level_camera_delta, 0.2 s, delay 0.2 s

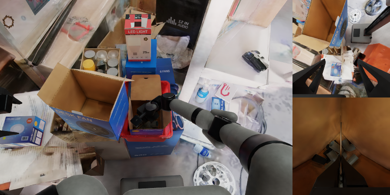R -12 918 357, -25 94 -24, -72 -2 70, 3. L -383 501 210, 40 89 20, 11 17 -98, 89. Camera 1023, 0 87 48, 100 0 0

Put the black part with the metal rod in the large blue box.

R509431506505501503497 L500500500500500500500
